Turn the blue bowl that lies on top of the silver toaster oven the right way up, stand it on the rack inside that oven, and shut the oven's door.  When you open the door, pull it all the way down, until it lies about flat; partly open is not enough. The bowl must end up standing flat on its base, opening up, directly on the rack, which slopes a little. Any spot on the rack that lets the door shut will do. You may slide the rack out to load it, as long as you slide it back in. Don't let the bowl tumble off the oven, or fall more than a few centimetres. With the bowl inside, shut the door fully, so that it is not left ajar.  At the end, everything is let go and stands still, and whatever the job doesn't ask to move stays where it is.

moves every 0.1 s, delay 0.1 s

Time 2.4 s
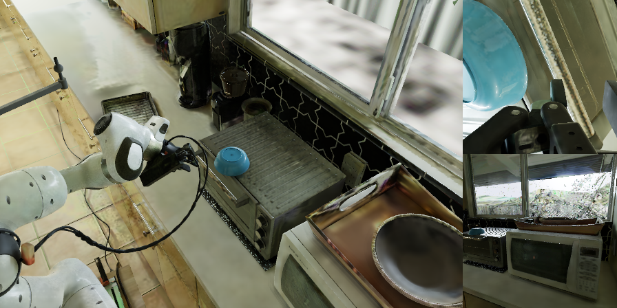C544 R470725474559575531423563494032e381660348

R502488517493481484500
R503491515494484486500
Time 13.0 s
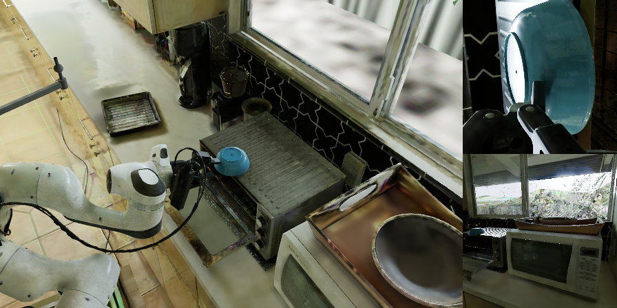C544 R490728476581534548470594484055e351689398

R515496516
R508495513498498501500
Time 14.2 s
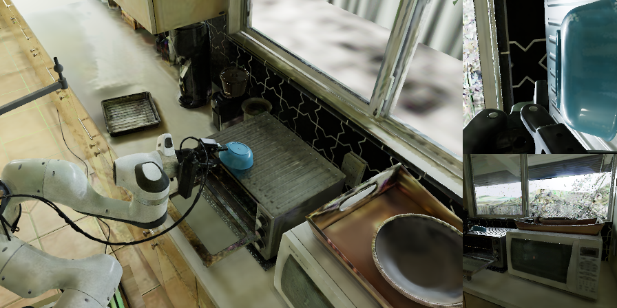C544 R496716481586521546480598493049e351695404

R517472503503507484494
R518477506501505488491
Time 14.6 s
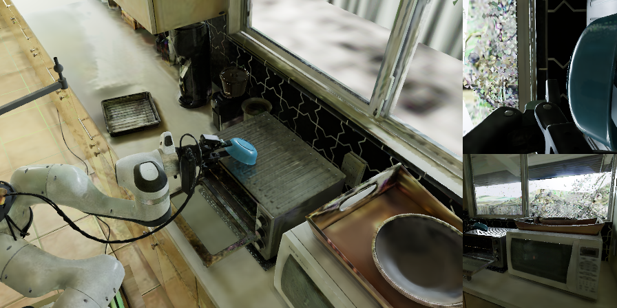C544 R501710480591508541492600497036e350707412

R516488514
R515491514501500500494
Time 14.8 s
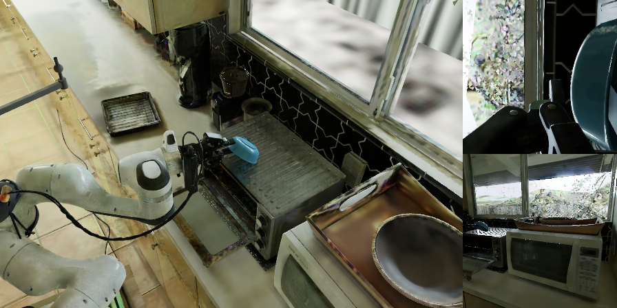C544 R503708481591506540495600497032e352709415

R513493514
R512495514501499501483
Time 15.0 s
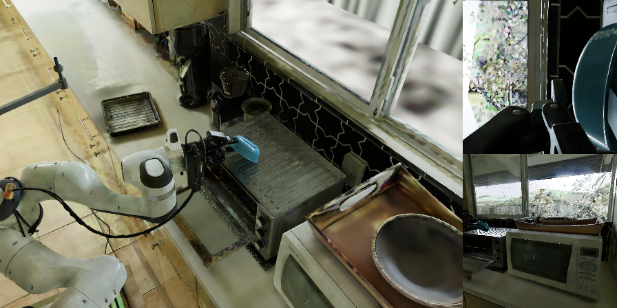C544 R505707482592506539495600497029e353709417

R511496514501499501487
R511496513502499501475
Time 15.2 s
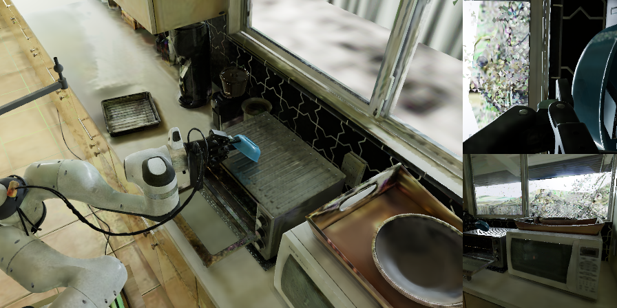C544 R507707483592505539496600496020e355709419

R511495513502499501485
R510492512502499502486e512481502
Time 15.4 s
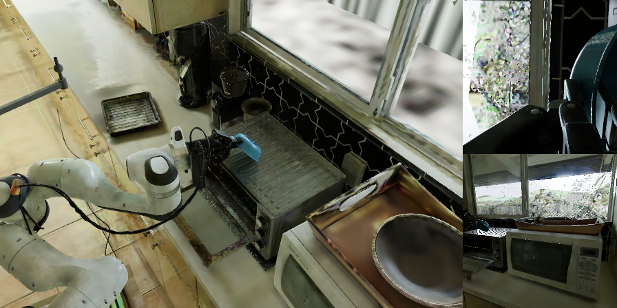C544 R509706484592505539496600497011e356709420

R509492511500499502491e511477499
R506492509499498503495
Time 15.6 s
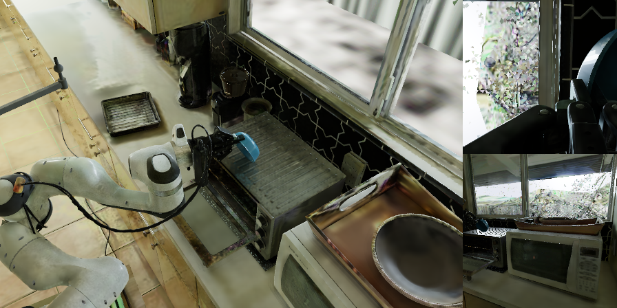C544 R510704485592503539497600499004e358709421

R504487508498498503500
R501479507499499503500
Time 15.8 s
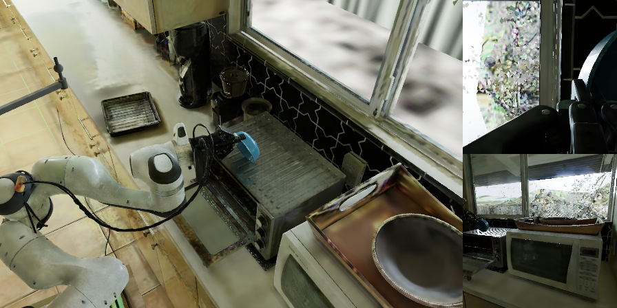C544 R511703485592503540497600499004e359708421

R499473505
R499477503
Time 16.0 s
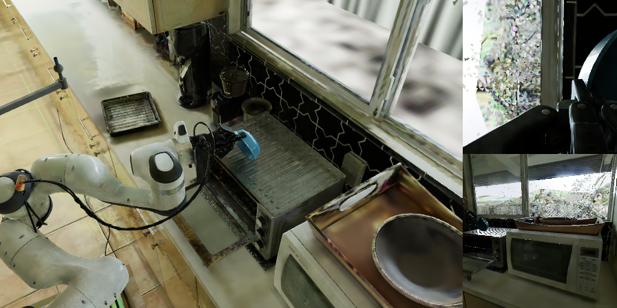C544 R511701486591503540497600499004e359705421

R498486503498500502496
R499493502497500502496
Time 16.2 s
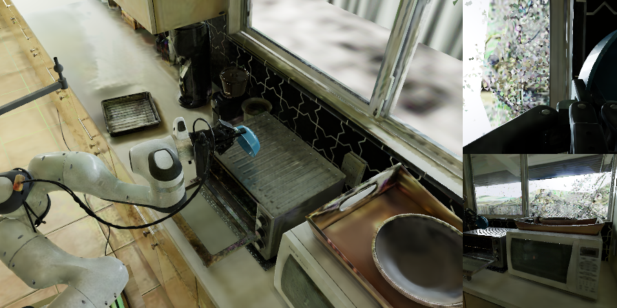C544 R511698486591503541497600500004e359703420

R500496502497500502496e502480489
R500496502497500502496
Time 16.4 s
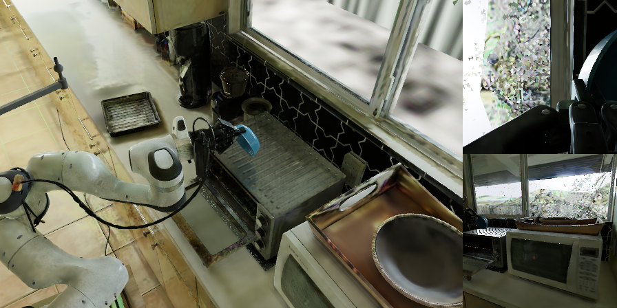C544 R511697486591503541496600500004e359702419

R500496502497500502496
R500496502
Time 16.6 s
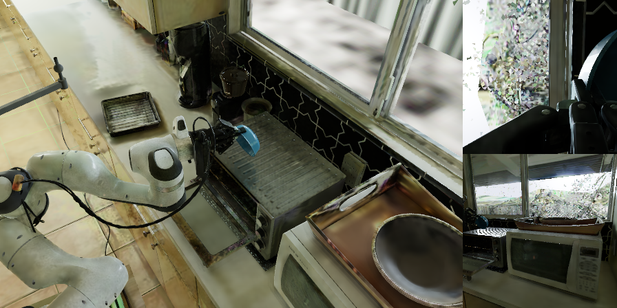C544 R511697486591504541496600499003e359701418

R500497502
hold
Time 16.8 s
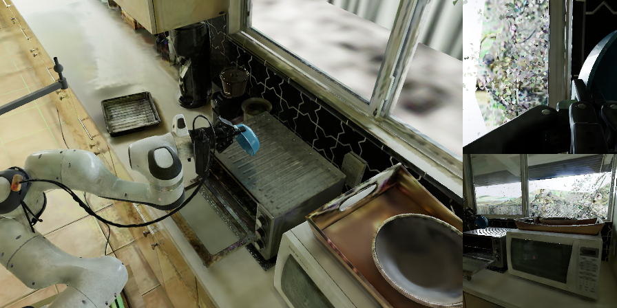C544 R511697486591505541495600498003e360698417

hold
hold
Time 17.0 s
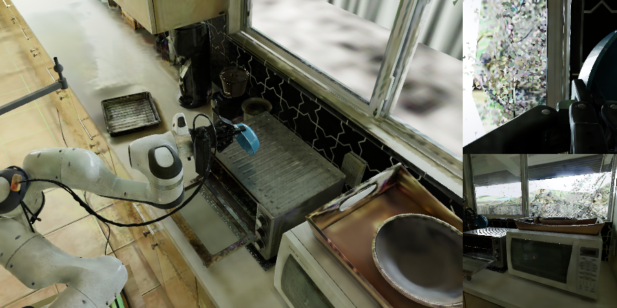C544 R511696486591506541494600498003e360696416

hold
hold
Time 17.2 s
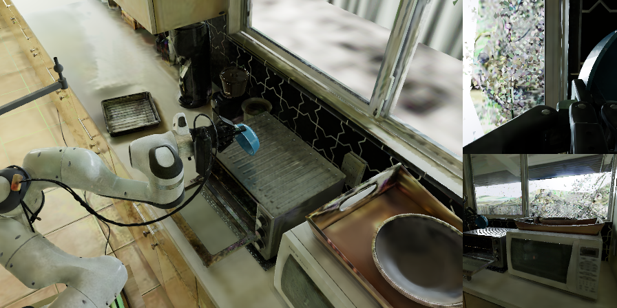C544 R511697486591507541494600498003e360696416

hold
R495500497506503504496
R492500493512506509496
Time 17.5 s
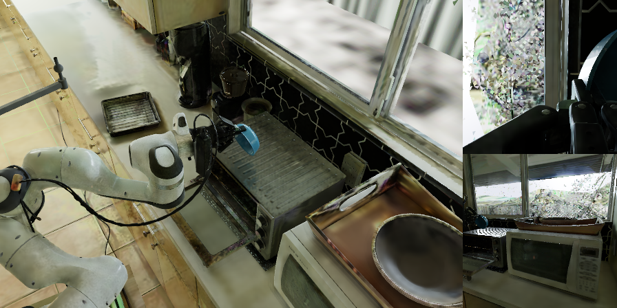C544 R511697486591507541494600498003e360695415

R487500491518508514496
R483501490522508518496
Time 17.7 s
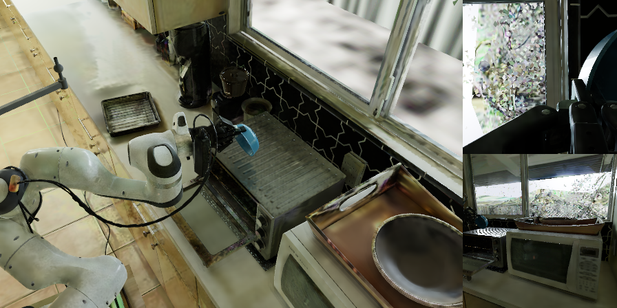C544 R510696485592508538491600502003e359694413

R482504489524507520496
R482508488525507521496
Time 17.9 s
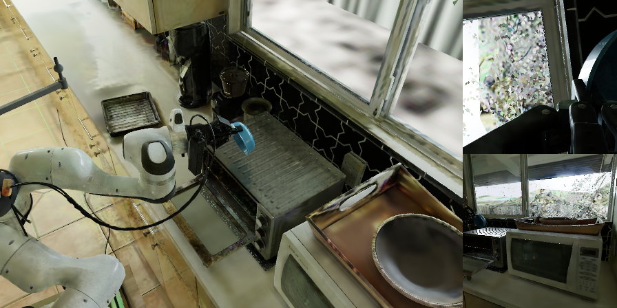C544 R508695484593511534485598512003e357691407

R482512487525507521496
R481514487525507521496
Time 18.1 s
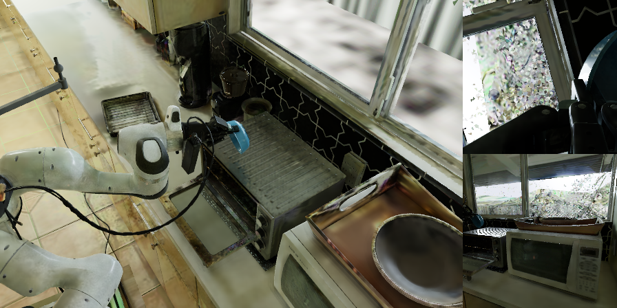C544 R505695483593515532476594523003e355686401

R481515487525508520496
R482515486525508519496
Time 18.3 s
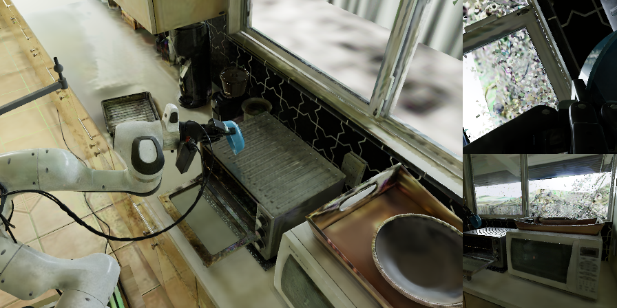C544 R502696481593521531469589534003e355683395

R483517486525509519496
R484518486525509518496
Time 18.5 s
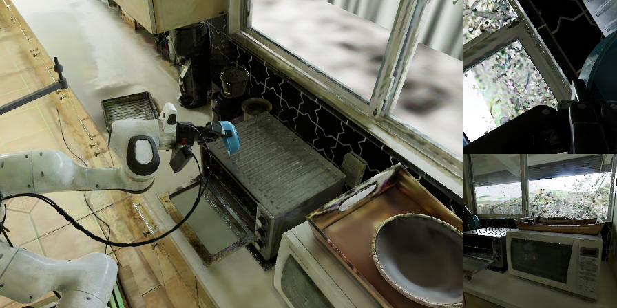C544 R500697480592526530463582544003e354681390

R484519486525509518496
R483519485526510518496
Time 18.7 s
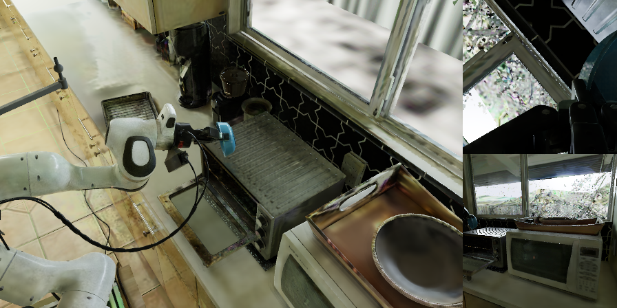C544 R498699478591531529458573554003e354680386

R481517482525510518496
R478516480525510518496
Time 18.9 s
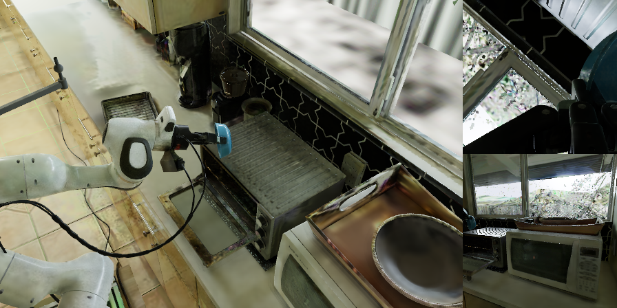C544 R495702477589535528455563564003e353679383

R475516478525511518496
R473516477525511518496
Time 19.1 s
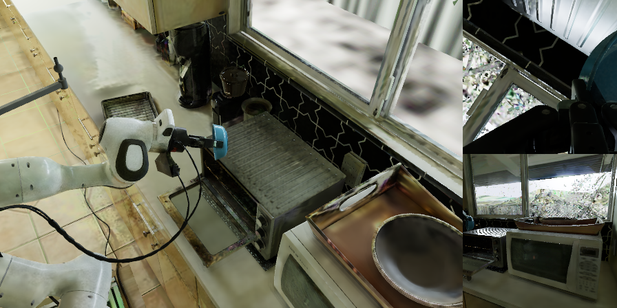C544 R493704474587540528453551572003e353678378

R473517477525512517496
R473517476524512517496
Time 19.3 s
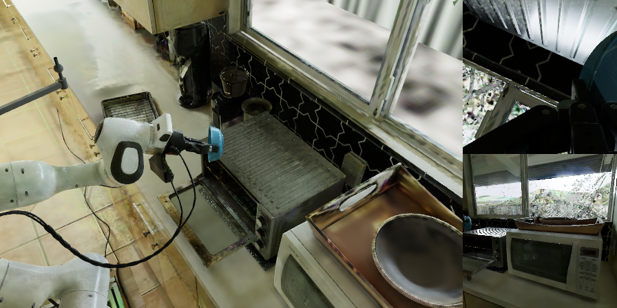C544 R489706472584546528452538579003e352678373

R474519475524513516496
R475520474524514516496
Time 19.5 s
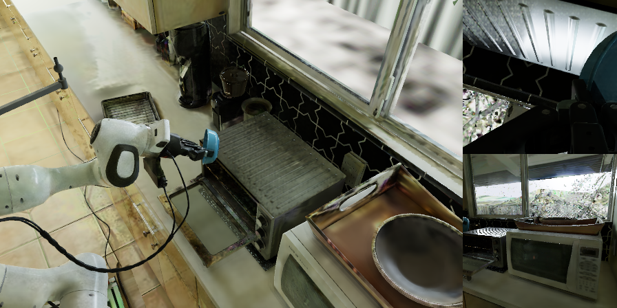C544 R485709470581551529454526585003e351678368

R477522475523514516496
R479523476523515516496
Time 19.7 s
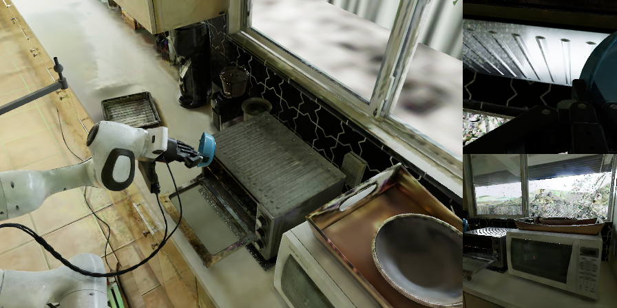C544 R481713467578555530457513589003e351679364

R482525478522515516496
R483527480522516516496
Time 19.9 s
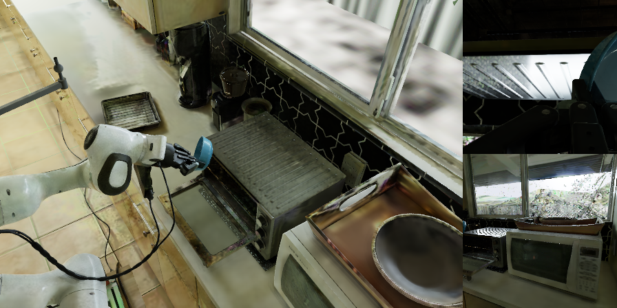C544 R478717465575559530462501592003e350679361

R486529482522516517496
R487530483522516517496
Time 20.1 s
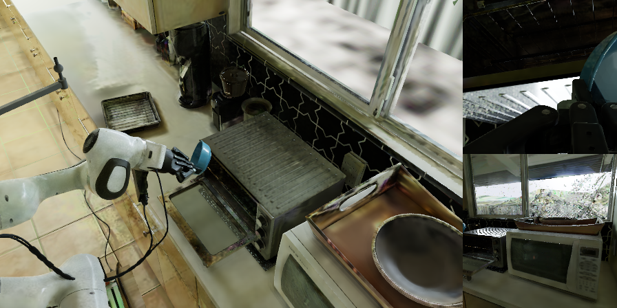C544 R476722463571563531469490594003e349680358

R489533484521517517496
R490536484520517518496
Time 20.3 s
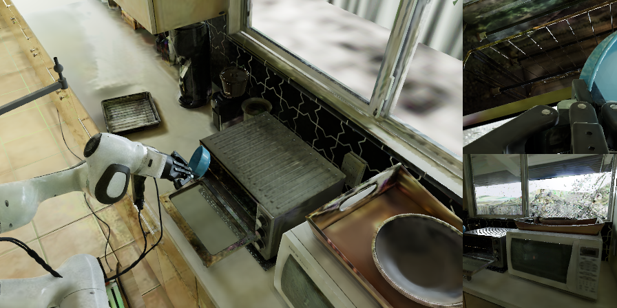C544 R474726461567567532477479595003e350680356

R492537487520517518496
R494537490520517519496
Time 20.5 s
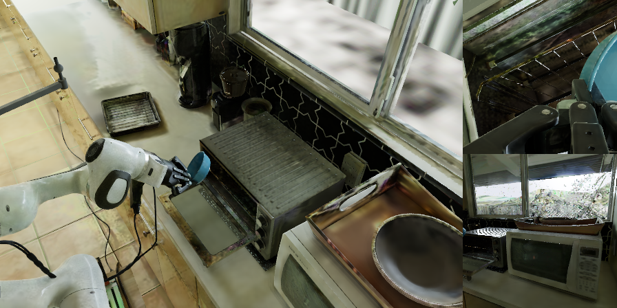C544 R472732459564570532486469594003e350680355

R496536494519518519496
R499534497519518519496e512487505
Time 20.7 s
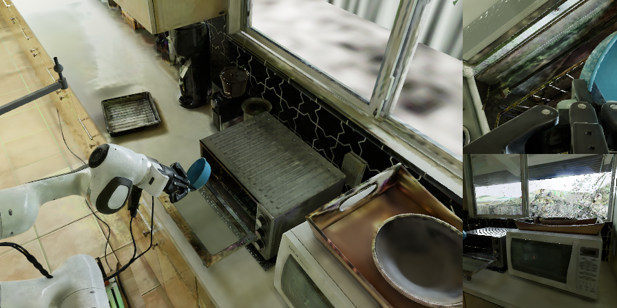C544 R471738458559574533496462592003e351679354

R501528500518519519496
R502523501518519519496
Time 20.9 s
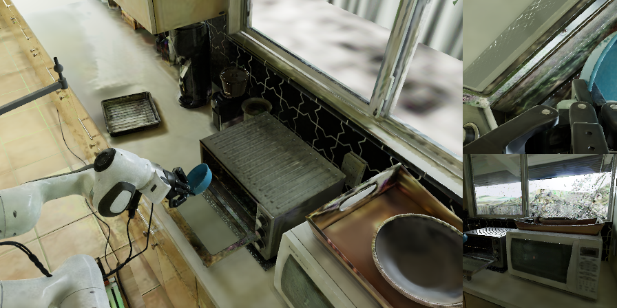C544 R470743457554577534508455589003e353677354

R508517505517520519496
R513512508516521519496
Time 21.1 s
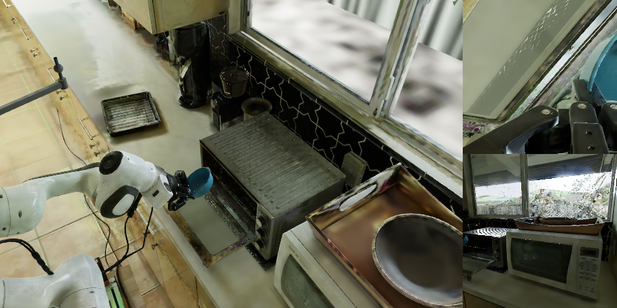C544 R469747458549580535519451585003e355674355

R520507514515521520496
R525504520515521521496
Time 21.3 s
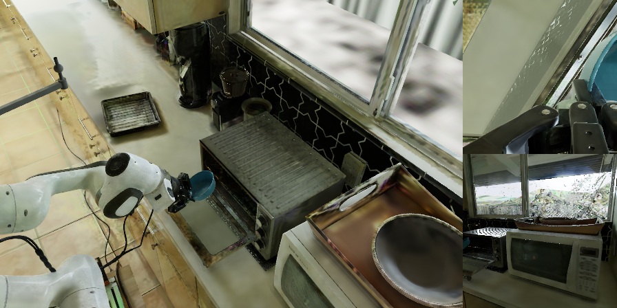C544 R470749458545582536531448580003e358672357

R529501526514522522496
R532499531513522523496
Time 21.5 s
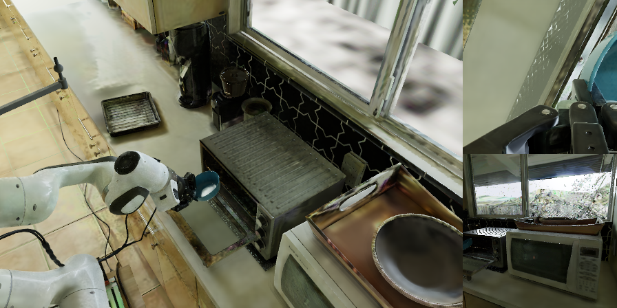C544 R473750460540584537542447574003e362668361

R533498533512520521496
R531497532511518518496
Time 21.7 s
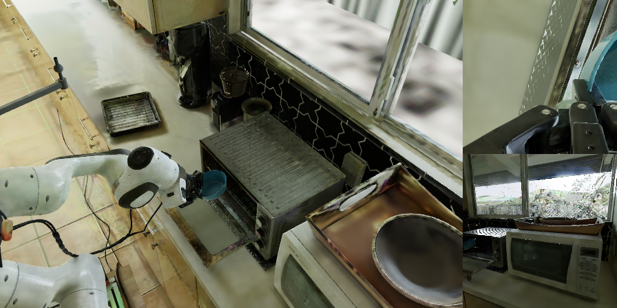C544 R477751464535586537554449567003e368664367

R526498529509515515496
R519498524507513512496
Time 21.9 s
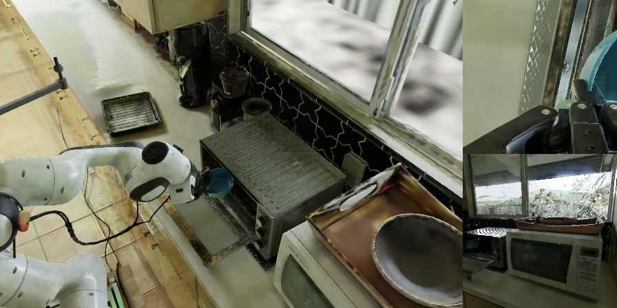C544 R481750467531587538562451561003e375661371

R515499520506510508496
R513499516504508506496
